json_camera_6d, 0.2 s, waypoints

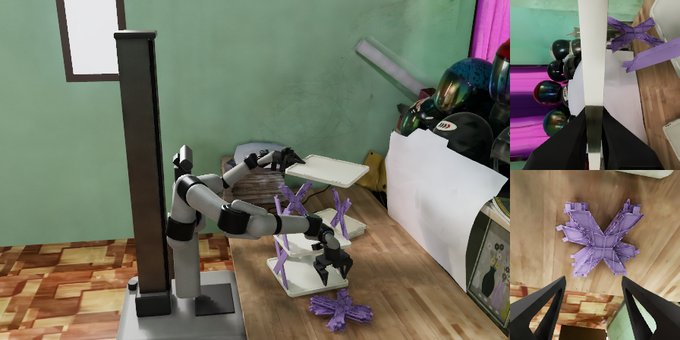R 273 376 1675, 12 93 34, 91 -24 35, 72. L 201 -23 2048, 85 26 -46, -8 93 37, 14. Base. Camera 1079, 0 -94 -34
{"right": {"position": [0.273, 0.376, 1.675], "rotation": [-0.407, -0.269, 0.873, 0.906, -0.239, 0.348], "gripper": 0.072}, "left": {"position": [0.201, -0.023, 2.048], "rotation": [-0.519, 0.279, -0.808, -0.080, 0.925, 0.371], "gripper": 0.014}, "base": [0.000, 0.000, 0.000]}

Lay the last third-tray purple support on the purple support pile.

{"right": {"position": [0.252, 0.359, 1.656], "rotation": [-0.402, -0.268, 0.875, 0.908, -0.236, 0.345], "gripper": 0.073}, "left": {"position": [0.211, -0.031, 2.078], "rotation": [-0.323, 0.304, -0.896, -0.096, 0.931, 0.351], "gripper": 0.000}, "base": [0.000, 0.000, 0.000]}
